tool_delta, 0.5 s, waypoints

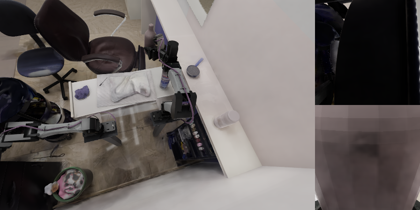R 21 571 637, -68 16 72, 73 7 68, 65. L -958 906 188, -67 25 70, -10 -96 25, 71. Camera 899, 11 91 39, 99 -12 0

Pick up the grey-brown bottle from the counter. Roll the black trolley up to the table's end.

R528482504509509492490 L492501501498495498461
